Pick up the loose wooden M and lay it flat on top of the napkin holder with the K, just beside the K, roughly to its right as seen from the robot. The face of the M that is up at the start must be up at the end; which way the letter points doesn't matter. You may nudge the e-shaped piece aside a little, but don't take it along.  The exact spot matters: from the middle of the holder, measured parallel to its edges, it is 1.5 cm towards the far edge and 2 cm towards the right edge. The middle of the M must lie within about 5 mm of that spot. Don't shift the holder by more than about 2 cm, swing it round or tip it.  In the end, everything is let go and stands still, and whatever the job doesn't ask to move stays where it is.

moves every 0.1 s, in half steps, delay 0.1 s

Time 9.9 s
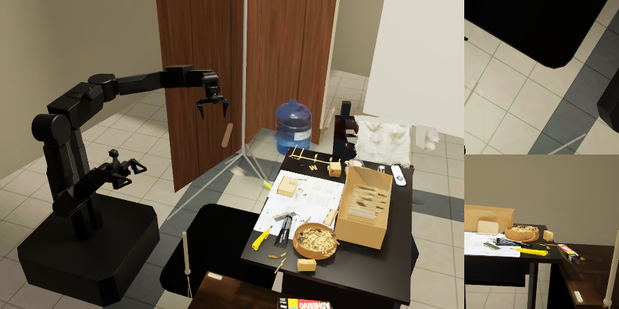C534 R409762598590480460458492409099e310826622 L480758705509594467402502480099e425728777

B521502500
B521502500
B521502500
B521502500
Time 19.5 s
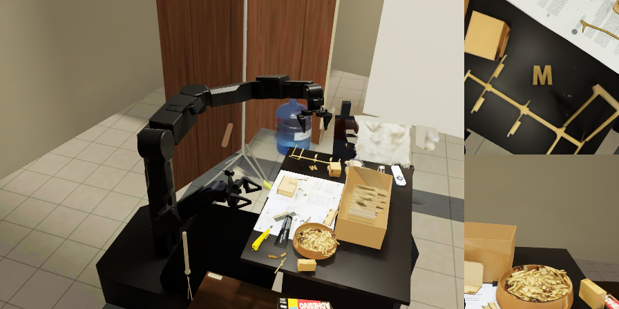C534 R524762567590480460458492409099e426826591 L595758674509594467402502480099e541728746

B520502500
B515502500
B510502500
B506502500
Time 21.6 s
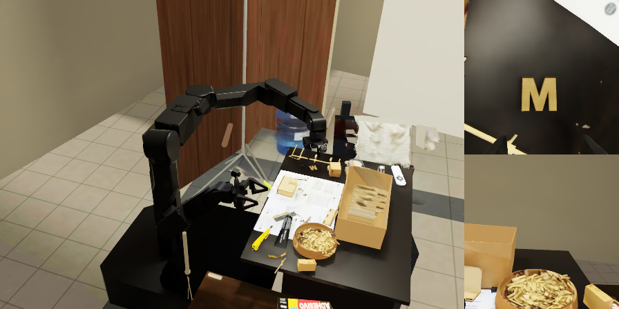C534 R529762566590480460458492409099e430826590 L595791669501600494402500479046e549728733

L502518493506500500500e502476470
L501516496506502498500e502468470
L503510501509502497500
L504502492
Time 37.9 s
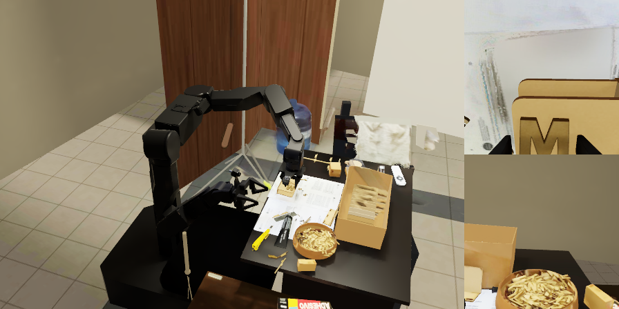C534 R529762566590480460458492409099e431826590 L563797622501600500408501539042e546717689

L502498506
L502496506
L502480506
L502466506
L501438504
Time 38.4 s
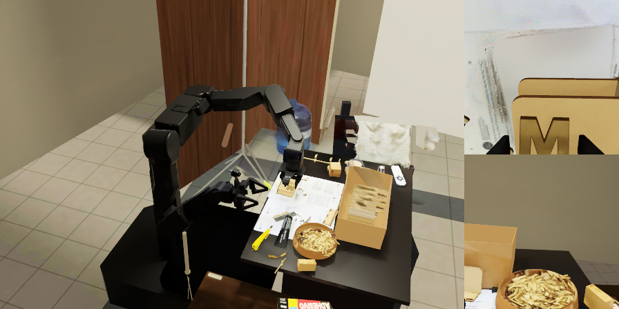C534 R529762566590480460458492409099e431826590 L563796622501600501408500539042e546715689

L503412503
L505408503
L504418501
L503444503
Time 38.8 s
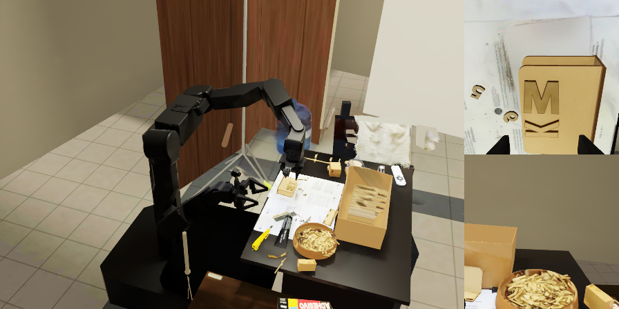C534 R529762566590480460458492409099e431826590 L563782622501600502408500540042e544709690

L506458504
L506472504e491476505
L508480504e493478504
L510486509
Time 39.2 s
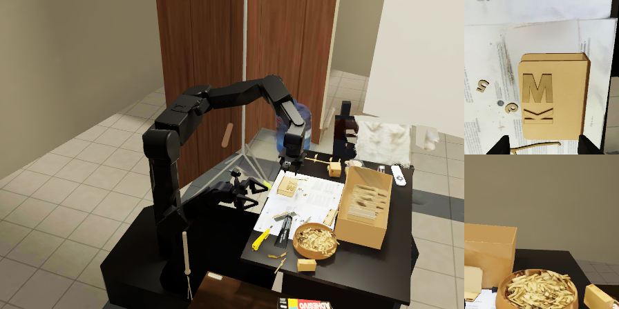C534 R529762566590480460458492409099e431826590 L563777622501600500408501540042e543706690

L505494509
L504494507
L504494507
L504494507
L504494507
L504494507
L504494507
L506492504
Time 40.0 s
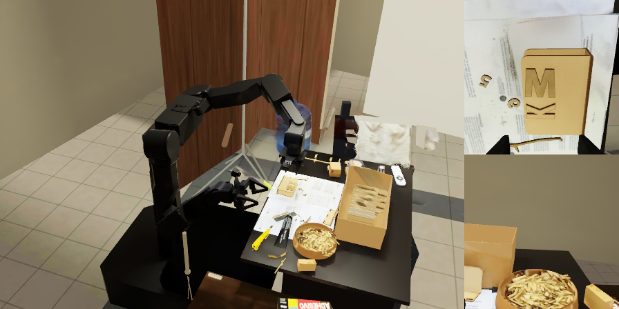C534 R529762566590480460458492409099e431826590 L563777622501600500408501540042e542704690

L506494504
L504498505
L504498505
L504498505
L504498505
L504498505
L506498504
L506498504
L504498505
L504498505
L504498505
L503498503
L504498505
L504498505
L504498505
L504498505
L504498505
L503498503
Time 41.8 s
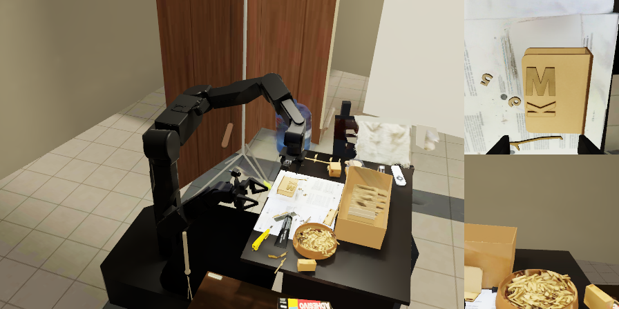C534 R529762566590480460458492409099e431826590 L563776622501600500408501540042e542704691

L503498503
L503498503
hold
hold
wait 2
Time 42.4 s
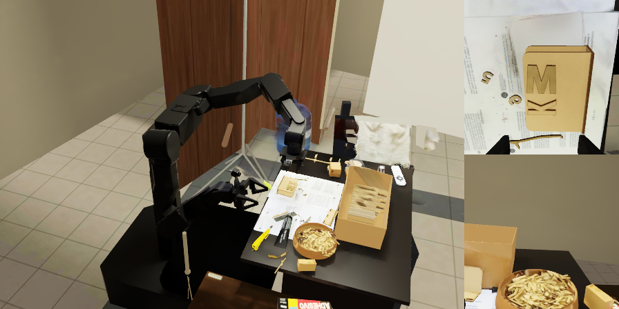C534 R529762566590480460458492409099e431826590 L563776623501600500408501540042e542704691

done
